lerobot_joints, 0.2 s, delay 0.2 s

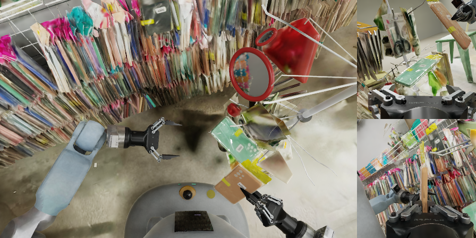R joints -153 56 60 133 62 24 -53, 161 -162 691, 67 75 0, 66 -59 -47, 10. L joints 52 -41 -6 -106 -26 -11 63, 321 16 598, -4 -97 -24, -95 12 -29, 103. Camera 187 30 1536, 22 -1 -98, -3 -100 0
{"right_j1.pos": -152.7, "right_j2.pos": 55.6, "right_j3.pos": 60.4, "right_j4.pos": 133.1, "right_j5.pos": 62.3, "right_j6.pos": 23.7, "right_j7.pos": -53.4, "right_grip.pos": 10, "left_j1.pos": 52.2, "left_j2.pos": -41.5, "left_j3.pos": -5.8, "left_j4.pos": -106.4, "left_j5.pos": -25.5, "left_j6.pos": -11.4, "left_j7.pos": 63.5, "left_grip.pos": 100}

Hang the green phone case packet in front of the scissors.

{"right_j1.pos": -151.4, "right_j2.pos": 57.3, "right_j3.pos": 60.5, "right_j4.pos": 133.1, "right_j5.pos": 62.0, "right_j6.pos": 22.1, "right_j7.pos": -54.4, "right_grip.pos": 0, "left_j1.pos": 30.7, "left_j2.pos": -48.7, "left_j3.pos": 4.2, "left_j4.pos": -102.1, "left_j5.pos": -17.1, "left_j6.pos": 0.1, "left_j7.pos": 75.1, "left_grip.pos": 100}
